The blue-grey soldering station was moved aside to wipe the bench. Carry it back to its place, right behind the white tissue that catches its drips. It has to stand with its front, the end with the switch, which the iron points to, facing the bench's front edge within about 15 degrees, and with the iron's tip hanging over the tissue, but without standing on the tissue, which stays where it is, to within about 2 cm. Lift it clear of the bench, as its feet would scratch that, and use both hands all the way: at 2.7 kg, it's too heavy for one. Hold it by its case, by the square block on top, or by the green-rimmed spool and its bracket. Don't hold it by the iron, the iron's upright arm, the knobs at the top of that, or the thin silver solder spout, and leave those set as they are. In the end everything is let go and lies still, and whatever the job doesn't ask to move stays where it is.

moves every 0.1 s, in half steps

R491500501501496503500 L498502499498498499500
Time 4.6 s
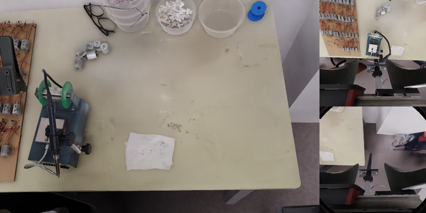C568 R588633331499589545600499503087 L409631321499589545600500502087

R483502500502494505500 L496502499498494499500
R459504502506486513500 L490508498497488497500
R437504505510480519500 L484512496494482494500
R415502501513474522500 L478518496490476492500
R401496496517476523500 L474520495491470490500
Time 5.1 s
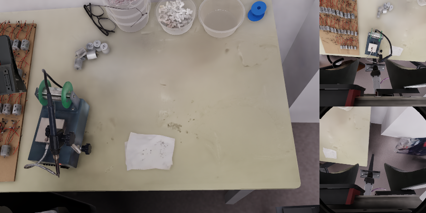C568 R580638333489588545599506513087 L408633321498591542600497509087

R407494494515480523500 L476520496490470492500
R407496492513482524500 L477518494493470491500
R407502492511484523500 L477522494491468490500
R403504491509484522500 L477524492491466490500
R429498489506490519500 L483518494492474493500
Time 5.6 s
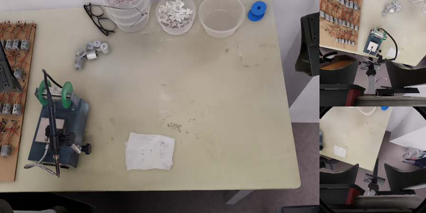C568 R563641334474584548595514527087 L404637320497593537596493525087

R431498490508490520500 L485518495492474493500
R424500492510488519500 L485520495492472493500
R409504488510484520500 L483526494490468492500
R433498486507490517500 L485520495491474495500
R435500487504490518500 L487522495492474493500
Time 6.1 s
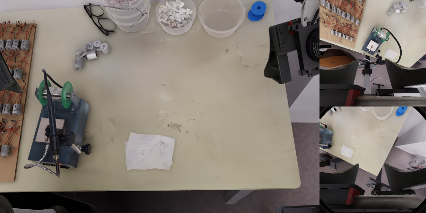C568 R549645334462579548591521536087 L403641319496595532591491540087

R427500491508488520500 L487522495492472493500
R410504489509484522500 L485528495490468492500
R435500485505488517500 L486520497493474495500
R435500485505488517500 L488522498493474495500
R427500491508488520500 L488522498494472494500
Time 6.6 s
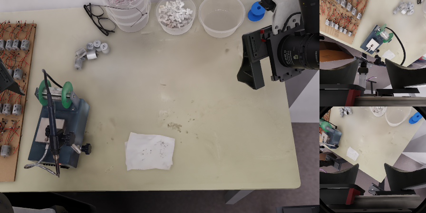C568 R535648335452573548585526545087 L402645318496597525584489553087

R413508488505484521500 L488528498492468493500
R440506485501488515500 L489520502495474496500
R438508488501488515500 L490522503495474496500
R427516495503486516500 L489522502494472494500
R412524492502482518500 L489528500492468493500
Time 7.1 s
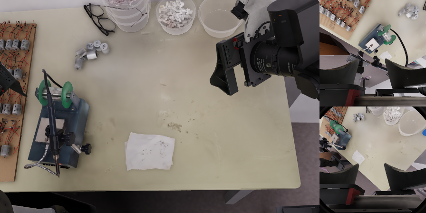C568 R519651335439563548577532556087 L401650317497598519573489567087

R436524488498486512500 L489522500493474495500
R438522488498486512500 L491522501493472495500
R428518493501486515500 L491522501495470496500
R414524492502482518500 L491528501494468494500
R436524488496486511500 L491522501493474495500
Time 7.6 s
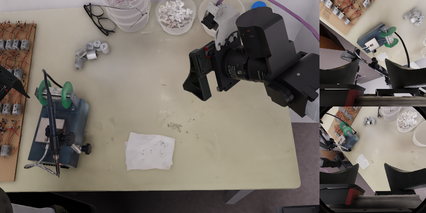C568 R505657336430556543568536564087 L402654317499599513561490578087

R439524487496486511500 L493522502493474495500
R429520491501484515500 L495524502493470495500
R414526490503480516500 L496528501492468493500
R439526487497484509500 L493522502493474495500
R439526487497484509500 L493524502493472495500
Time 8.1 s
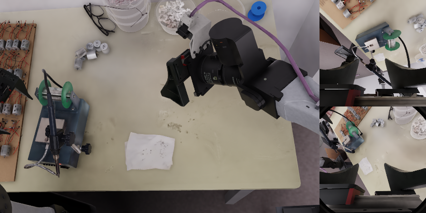C568 R491662336422550538559538571087 L402659316502600508549492587087

R431518492501484515500 L495524502494470494500
R414524490503480516500 L495530502492468493500
R439524487498484510500 L495522502496474494500
R436520488498484510500 L497522503496474494500
R425508494503484516500 L497522503496474494500
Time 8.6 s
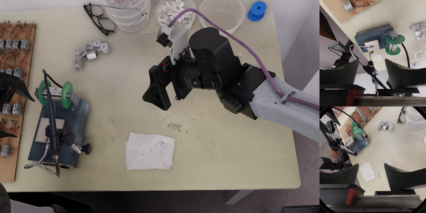C568 R478668336415542532549540577087 L402663316504600503535496594087

R410512495504480518500 L499524504494470494500
R429502496503484514500 L497520503496476494500
R429490498505484517500 L496520505496478494500
R418480504508482520500 L498520506498480495500
R401486503509478522500 L501522504496480492500
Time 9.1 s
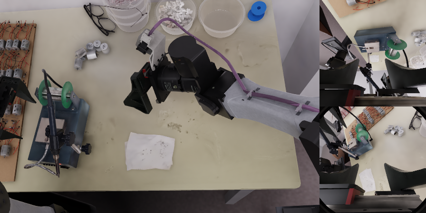C568 R464674337409534525538541583087 L403667315506600500523499597087

R427494497505482517500 L499518504498484493500
R427496495503484514500 L499516504499486496500
R419490501505486515500 L499518504499488496500
R409486504507486517500 L499520504499490496500
R406494500503486514500 L499520504499492496500
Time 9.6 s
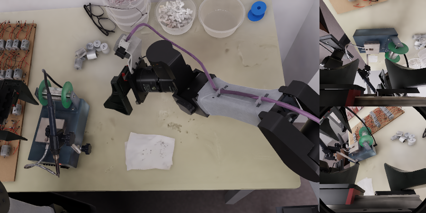C568 R450679338406528518528541587087 L403670315508600499518500598087

R413496500502488511500 L499518504501494498500
R427490501503492510500 L499516502
R436486500503494510500 L499514504
R442482501502496507500 L499512504
R448486503500498506500 L499508504
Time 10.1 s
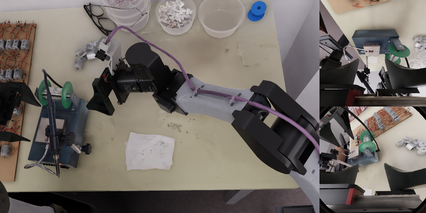C568 R438681339404525514523541588087 L403673315508600499517500599087

R459488502 L499508502
R463488504 L499506504
R467488503 L499506504
R467486503 L499504504
R467486503 L499506502
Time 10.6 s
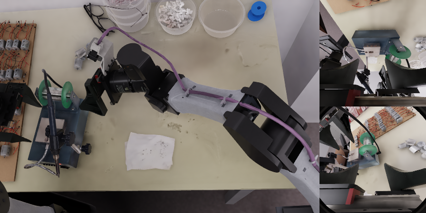C568 R433682339404525513523541588087 L403674315508600498516500599087

R471486502 L499504504
R473486503 L499504504
R473486503 L499502504
R476484502 L499502504
R481484500 L499502504
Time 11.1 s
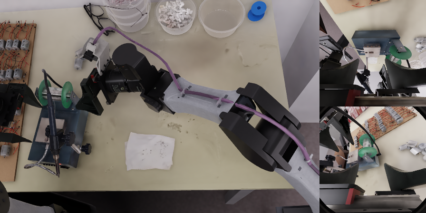C568 R431683339404525513523541588087 L403675315508600498516500599087

R484484498 L499502504
R483484500
R485484501
R483484500
R488486498
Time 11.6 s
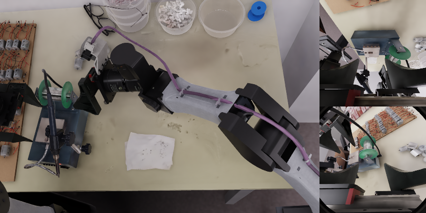C568 R430681340404523513522541588087 L403675316509600499516500599087

R492492499
hold
hold
hold
hold
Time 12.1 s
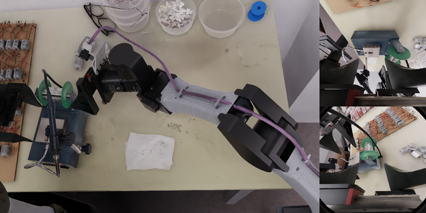C568 R429681339404523513522542588087 L403675316509600499515499599087

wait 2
R492500497 L501508498
R485500495 L502518494
R471500492 L503530492
R462502488 L503538491
R457504491 L503540491
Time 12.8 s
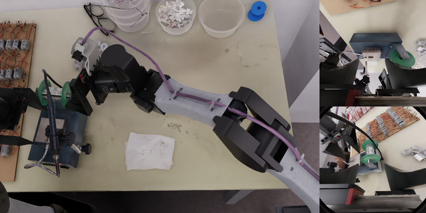C568 R424681339404523513522542588087 L403682315509600499515500599087

R462506495 L505534491
R472506501 L504522495
R479504505 L503516499
R481502506 L502516501
R482500504 L503516499
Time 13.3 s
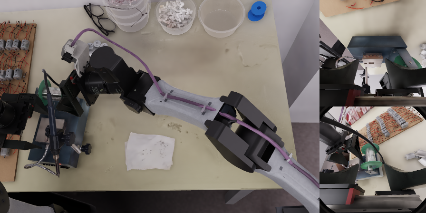C568 R418682339404523513522542588087 L404687314509600499515499599087

R485502499 L503512499
R486502497 L504512499
R485504499500498500500 L504514501
R487504502 L504514501
R489504500 L504512501
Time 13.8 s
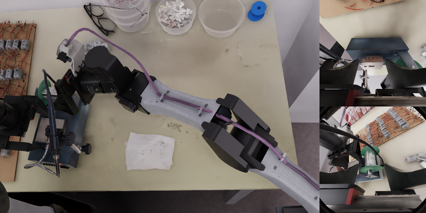C568 R416682340404523513522541588087 L404690314508600500515499599087

R492504499 L504510501
R494502498 L504508499
R497500497 L504506499
R498500495 L504506499
R498500495 L504506499
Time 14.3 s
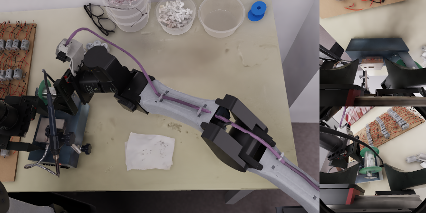C568 R415683340404523513522541588087 L404691314508600500515499599087

R498500495 L504504499
R499500496
hold
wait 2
R500502500501500498493 L504502499498498499493
R500502500501500498493 L510502497500498500493
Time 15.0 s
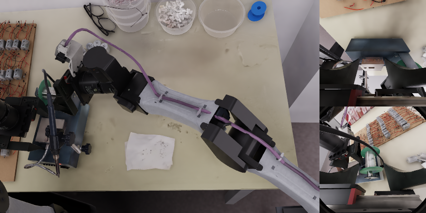C568 R415683340404524513522542588083 L404691314509600499514500599083

R500500500502500501491 L507502498500498500491
R499498502502500501494 L504500499500500500494
R499498502502500501465 L503498499500502500465
R500500500500500500468 L503498499500502500468
R500500500500500500479 L503496497500502500481
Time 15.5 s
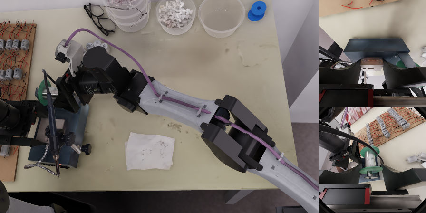C568 R415683340404523513522541588066 L404692315509600500513499599064

R500500500500500500479 L504496495498502499480
R500500500500500500479 L504498495497502501480
R497470501504500506490 L501498496
R496440501507498511490 L501498496
R494430500508498513490 L503496497
R493416502509498516490 L503496499
R493402502510498519490 L503498499
R493402502510498519490 L503498499
R493402502510498519490 L503498499
R493402502510498519490 L503498499
R493404502510498519490 L503498499
R493406502510498519490
R493406502510498519490 L503498499
R494410500509498516490 L503498499
R494410500509498516490
R496432501508498513490
R496450501505500508490
R497464501504500506490
R497474501
R497482501503500503490
R499484502
R500490500501500503490
R500496500500500500490
R500502500
R500506500
R502512501499500497490
R502512501
R502512501
R500512500
R502512501
R502512501
R502512501
R502512501
R502512501
R502512501
R502498501 L500486500
R502486501 L500474500
R501458503 L497448503
R502432507 L493424508
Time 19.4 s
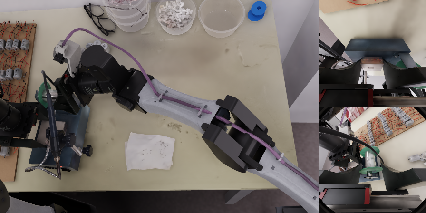C568 R415682337404528509521543588066 L405690312509599493513505599064

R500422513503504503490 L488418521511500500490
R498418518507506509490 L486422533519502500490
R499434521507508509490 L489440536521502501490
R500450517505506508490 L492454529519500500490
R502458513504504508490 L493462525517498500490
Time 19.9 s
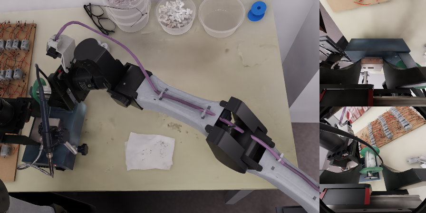C568 R414676338405528510522542588066 L405684312508599492514507599064

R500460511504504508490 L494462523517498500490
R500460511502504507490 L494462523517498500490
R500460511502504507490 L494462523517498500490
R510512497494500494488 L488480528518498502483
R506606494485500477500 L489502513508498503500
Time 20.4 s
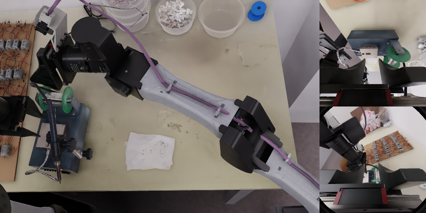C568 R414649340401509513516536592045 L406677314510600499514499599044

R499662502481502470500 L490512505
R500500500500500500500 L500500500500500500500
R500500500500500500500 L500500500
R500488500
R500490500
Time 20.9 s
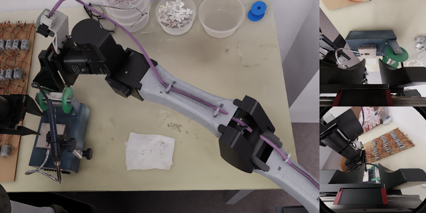C568 R415653340402512513517537591045 L406677315510600501514498599044

R500490500
R511492500 L498500499
R520494497500500500500 L497502497
R548506492498500495500 L498502493
R569508486498500495500 L498502489
R581512487498500495500 L497504484499498502540
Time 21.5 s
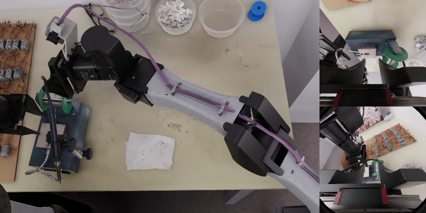C568 R420656337402514512517538591045 L406677315510600501515497599053

R587518493498502495500 L496504482497498501540
R570520500 L497504478497498501526
R565536498498502493540 L498508476
R565548491498500493540 L499510472
R557542491498500493525 L501512473496498501500
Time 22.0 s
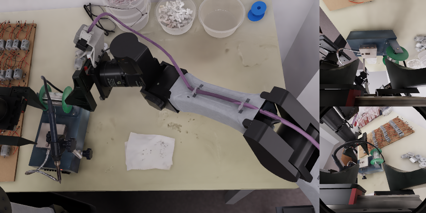C568 R433663334402518512519540590084 L405677314509600502515497599087

R549550494498500493500 L501514475494498500500
R542556496500500494500 L500514477496496501500
R536550496 L499514478496496501500
R510546502 L500514481
R487534506 L500512483
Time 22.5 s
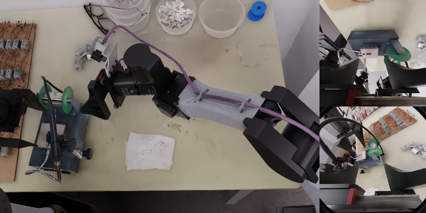C568 R438671333403521511519542589086 L406677313510600501515498599087

R476536508503502497500 L500512483
R475544510 L499512485
R471548509500502494500 L499510485
R471546504500502494500 L498508487
R473540505 L498504493
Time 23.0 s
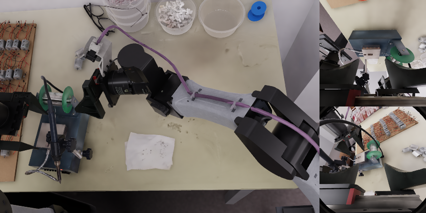C568 R434672334403520511519541589086 L406678312510599500514498599087

R476540506 L497502497
R478540507500502494500 L497502497
R483542507500504494500
R483542507500504494500
R479540505500502494500
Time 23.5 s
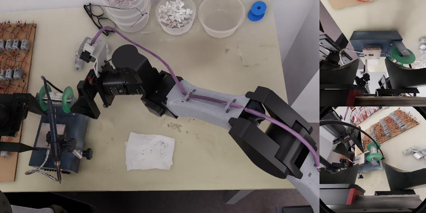C568 R431673334403520511519541589086 L405679311509600500514499599087

R483538505500502494500
R488538504500502494500
R492538504500504494500
R494540504500504494500
R494540504500502494500
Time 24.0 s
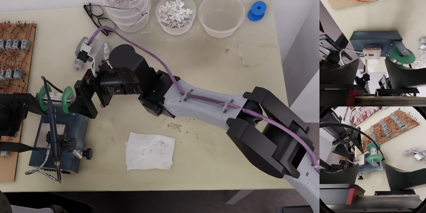C568 R430673334403520511519541589086 L405679311509600500514499599087

R494540504500502494500
R497534503
R497520501
R499504502
hold
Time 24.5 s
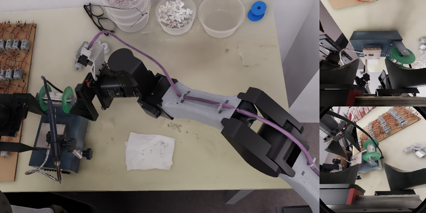C568 R429678335403522512521541589086 L405679311509600500514499599087

hold
hold
R489502500 L500510500
R478506501 L500520500
R464512500 L503532497
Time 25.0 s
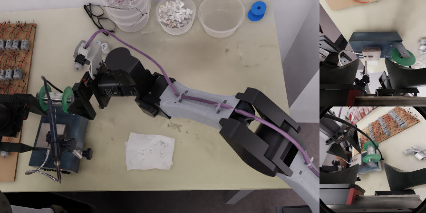C568 R427678335403522512520540589086 L405681311509600501514498599087

R458518498 L503538497
R469516497 L504528495
R473510499 L503526497
R475504504 L503526499
R475502506 L503526499
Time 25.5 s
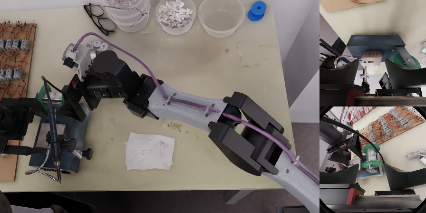C568 R420680335403522512520540590086 L405686311508600502513497599087

R480506501 L505522498
R485508501 L505520498
R485508501 L505522498
R484508503 L507522498494500498500
R487506502 L507520498494502498500
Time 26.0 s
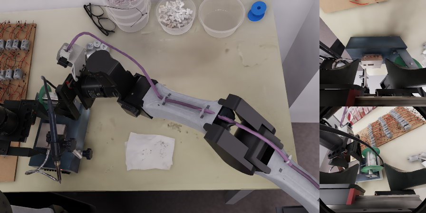C568 R417681336403522512520539590086 L405689311508600502513497599087

R489506500 L507520498494502498500
R489506500 L507520498494502498500
R492506499 L507518498492502497500
R496506499 L507514498493502495500
R499506497 L506514500495502496500
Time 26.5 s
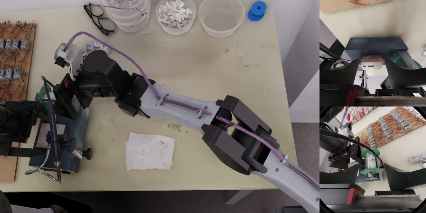C568 R415681337403522512520539590086 L405690311508600502512497599087

R499506497 L508512501495502496500
R499506497 L508510501495502496500
R499506497 L506508500
R499504497 L504504499
hold
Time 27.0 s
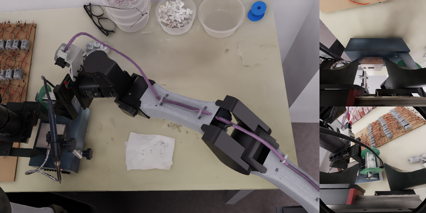C568 R415682337403522512520539590086 L405691311509600500512499599087

hold
hold
hold
hold
hold
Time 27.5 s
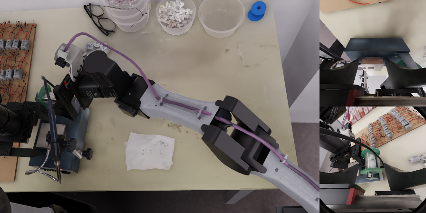C568 R415682336403522512520540589086 L405691311509600500512499599087

R501506498500500500494 L502500501500502500494
R499512496500500500494 L502500501500502500494
R499510496500500500491 L502500501500502500490
R501510498498500499494 L502500501500500500494
R503510499498500499465 L502500501500500500465
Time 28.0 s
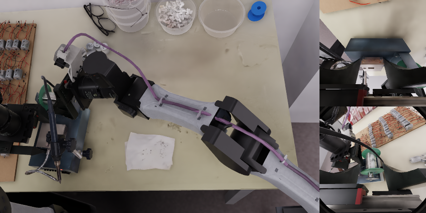C568 R415682336403522513521540589071 L405692311508600500513499599070

R502510501498500499468 L502500501500500500468
R501508496500498500480 L502500501500500500480
R501508496500498500479 L503500499500500500480
R501508496500498500479 L503500499500500500480
R499478497502498505490
R499446497507496511490
R497440497506496513490
R497426497507496515490
R496410499508496518490
R496412499508496518490
R497412497508496518490
R496412499508496518490
R497412497508496518490
R496412499508496518490
R496412499508496518490
R497414497509496516490
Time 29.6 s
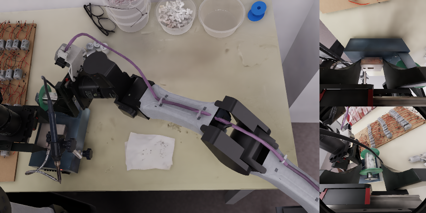C568 R415682337403522513522540589065 L406692311508600500513499599064

R497416497509496516490
R499430497507496511490 L502486501
R501442498502498505490 L502474501
R502438501501498503490 L501460504
R502434501 L500448506
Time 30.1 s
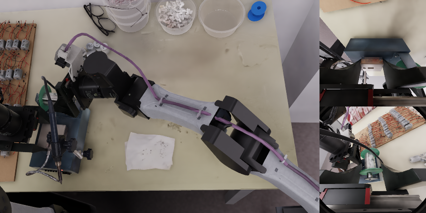C568 R415682336403522513521541589066 L406691311508600499512501599064

R501430504501500503490 L498440512
R500428511503504503490 L494436521509502499490
R499426515505504504490 L492434527513502500490
R498426516506506506490 L490436533518502502490
R498420518508506507490 L491428537521502501490
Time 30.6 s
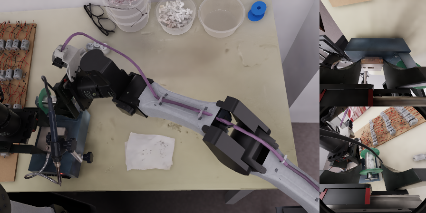C568 R415682334404526508519543588066 L407689308509599491511508599064

R498416518506506506490 L491420537521502501490
R497418520508506507490 L491422537523502502490
R497426520508506507490 L493432538523502502490
R498434518508506507490 L493442536523502502490
R498436516507506509490 L493442536523500502490
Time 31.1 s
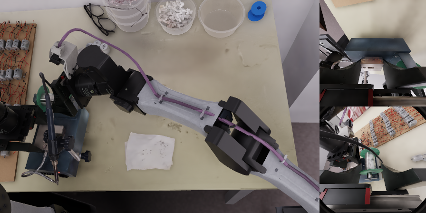C568 R415679335404528508520543588065 L406686308508599490512509599064

R496436516507506509490 L494442534523500502490
R496438516507506509490 L494442534521500501490
R497442514507506509490 L495448532521500501490
R498452512506504506490 L496458528521500501490
R500466506504502506490 L501468522518498498490
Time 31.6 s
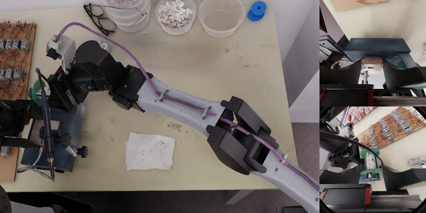C568 R414673337404524511521541589065 L405682311506600495514504599064

R501478503 L503476516512498496490
R503490499 L507486511508500496490
R503496497 L507490509506500496490
L506494506506500496490
R503502499 L506496506
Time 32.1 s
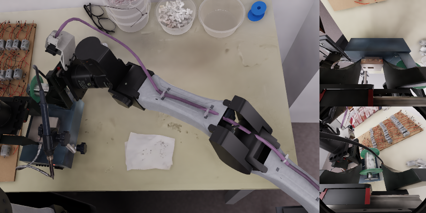C568 R415671338403522512520541589065 L405680312506600498514501599064

R503506499 L505498504
R503512499 L503500503
R501512496
R501514496
R499514496
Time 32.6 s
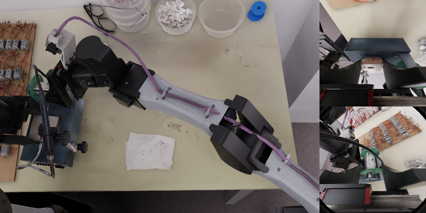C568 R415670338403522512521540589065 L406679312508600499514500599064

R499514497
R499514497
R512496509500498500490 L504506501497498503490
R525480520501498503490 L508510503494498506490
R544466533504496506490 L519512511492496510490
R559454543507494509490 L529516519491494512490
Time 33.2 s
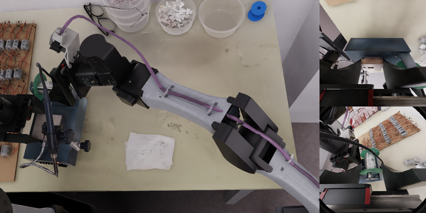C568 R418670339403522512520541589065 L409679314508600499513500599064

R555450541509492510490 L523516519493494514490
R561452543510492508490 L529518525493492512490
R567456545510492508490 L539520529491492512490
R577460547511490506490 L549522535490492511490
R582466551511490506490 L553524541492490510490
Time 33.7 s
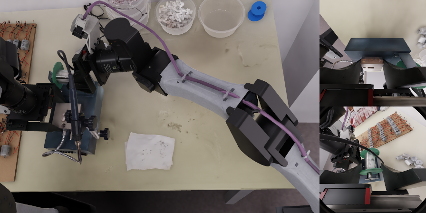C568 R430669346403521509518541589065 L421679321507600501511498599064

R582470549509490505490 L557526542492490510490
R582472544509488505490 L557526542492490510490
R557470531509490505490 L532524529492490510490
R558470529509490505490 L532522530492490510490
R563472531509488505490 L540522531494492511490
